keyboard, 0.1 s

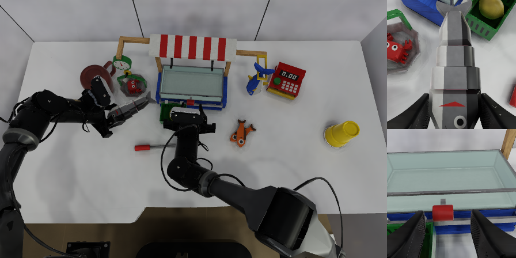R -4 676 288, 8 37 93, 100 1 -9, 43. L -220 665 262, 46 85 27, 50 1 -87, 46. Camera 757, 0 95 31, 100 0 0

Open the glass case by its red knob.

R> f1 w2 x1 L> x11
